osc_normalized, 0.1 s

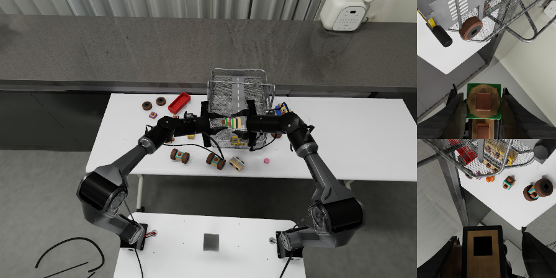R 347 -69 283, 41 72 -56, -75 -9 -66, 52. L 345 -28 286, 40 -85 -34, 74 9 66, 30. Camera -130 -2 938, 52 3 -85, 5 -100 -1

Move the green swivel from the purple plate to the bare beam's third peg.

[0.004, 0.001, 0.006, 0.006, -0.007, -0.007, 0.66, -0.001, 0.001, 0.004, 0.000, 0.000, 0.000, 0.65]
